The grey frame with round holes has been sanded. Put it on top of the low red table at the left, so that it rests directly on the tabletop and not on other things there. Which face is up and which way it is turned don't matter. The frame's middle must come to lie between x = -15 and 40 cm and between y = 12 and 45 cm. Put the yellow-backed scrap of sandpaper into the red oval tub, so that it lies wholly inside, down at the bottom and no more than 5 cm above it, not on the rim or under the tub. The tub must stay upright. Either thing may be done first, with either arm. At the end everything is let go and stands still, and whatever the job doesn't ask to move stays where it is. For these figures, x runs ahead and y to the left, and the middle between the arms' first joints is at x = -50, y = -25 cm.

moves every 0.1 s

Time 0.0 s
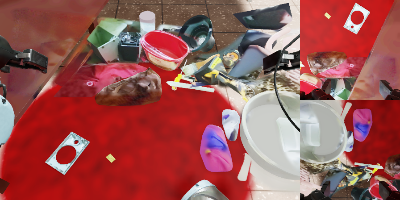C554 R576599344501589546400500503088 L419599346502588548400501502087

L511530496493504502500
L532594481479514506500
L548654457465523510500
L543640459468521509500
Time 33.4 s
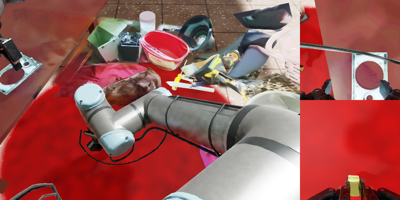C554 R455690338499600501426500433019 L390614365497600494413500549087

R497474624503528504490
R499479603502523503490
R507475619503527503490
R517472634503530504490
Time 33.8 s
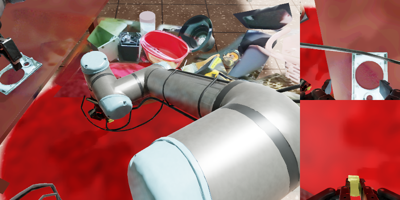C554 R454684365497600504413499450019 L390614365497600494413500549087

R517477609503525503490
R529474627503529504490
R543472639504533504490
R537478612503527503490
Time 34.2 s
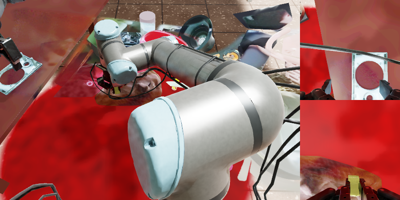C554 R460677396495600508404498472019 L390614365497600494413500549087

R552475624503531504490
R566474629503533504490
R556479603503527504490
R569478608503529504490
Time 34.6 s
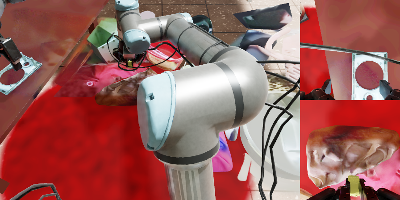C554 R473671425495599512400495497019 L390614365497600494413500549087

R578478606504530504490
R564483583503524503490
R572483582503525503490
R575484576503525504490
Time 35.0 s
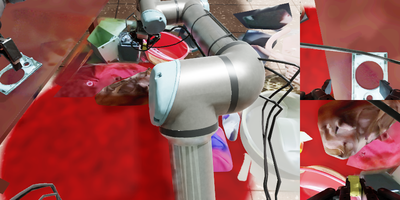C554 R490666447495599516402492519019 L390614365497600494413500549087

R576485571503524504490
R571487561502522503490
R556491545502517503490
R537495529501511502490
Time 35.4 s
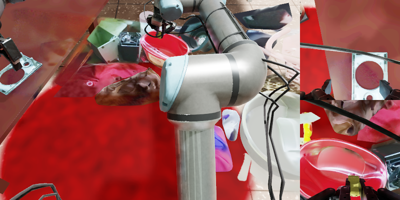C554 R507662463496598519407489536019 L390614365497600494413500549087

R522498516500506501490
R511500508500503501490
R505501504
R502501502
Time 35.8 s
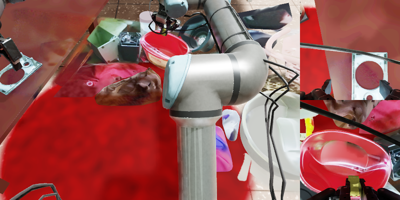C554 R511661466496598520409488540019 L390614365497600494413500549087

hold
hold
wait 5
R500522502
R500570505
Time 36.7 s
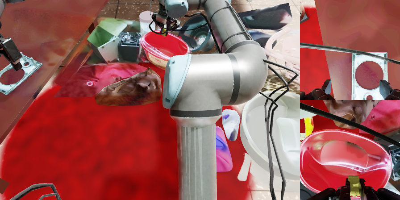C554 R511663466495598520409488540019 L390614365497600494413500549087

R501616504
R501606503
R501602499
R501569498
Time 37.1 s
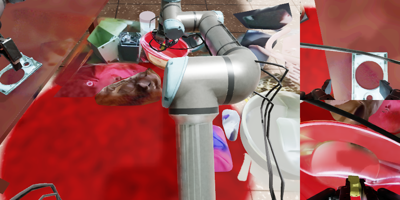C554 R511688467495598520409488540019 L390614365497600494413500549087

R501544498
R501525499
R501512499
R501506500
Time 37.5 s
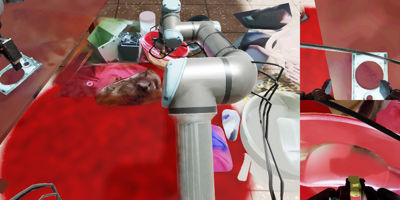C554 R511696466495598520409488540019 L390614365497600494413500549087

R501502500
hold
hold
hold
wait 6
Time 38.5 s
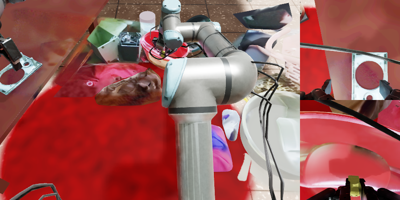C554 R511697466495598520409488540019 L390614365497600494413500549087

R499498500501500500540
R499497500501500500540
R499498500501500500540
R500499500501500500540
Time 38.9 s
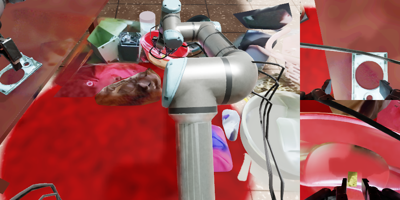C554 R511696466495598520409487540038 L390614365497600494413500549087

R500500500500500500540
R500501500500500500540
R500501500500500500529
R500501499500500500529
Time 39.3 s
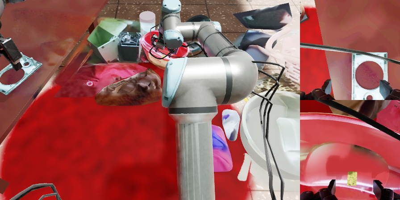C554 R511696466495598521409487540078 L390614365497600494413500549087

R500501499500500500517
hold
R500480501
R500432503
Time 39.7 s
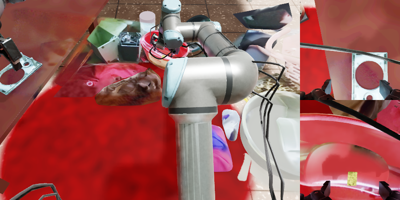C554 R511695466495598521409487540088 L390614365497600494413500549087

R500386500
R500395500
R500397496
R500430495
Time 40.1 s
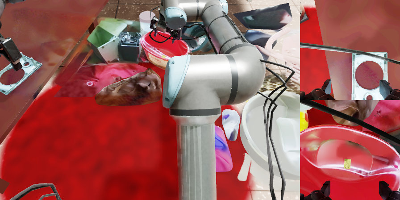C554 R511671467495598521409487540088 L390614365497600494413500549087

R500455496
R500474497
R500487498
R500493499
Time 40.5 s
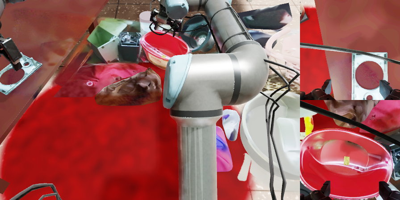C554 R511662466495598521409487540088 L390614365497600494413500549087

R500497500
hold
hold
hold
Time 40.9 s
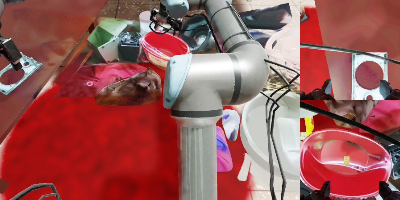C554 R511661466495598521409487540088 L390614365497600494413500549087

hold
hold
hold
hold
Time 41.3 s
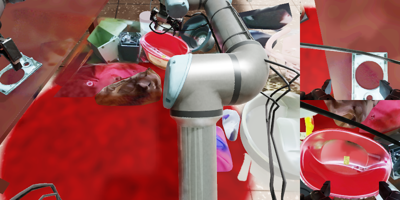C554 R511661466495598521409487540088 L390614365497600494413500549087

hold
hold
hold
hold
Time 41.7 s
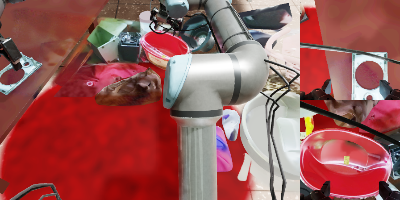C554 R511662466495598521409487540088 L390614365497600494413500549087

hold
hold
hold
hold
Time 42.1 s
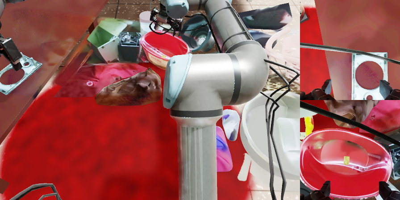C554 R511662466495598521409487540088 L390614365497600494413500549087

done
